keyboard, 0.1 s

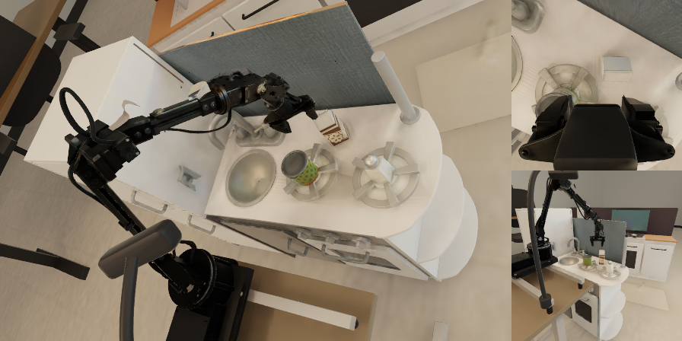R -280 544 446, -3 98 18, 99 0 15, 55. Camera 700, -51 72 48, 82 58 0

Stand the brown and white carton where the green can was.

-
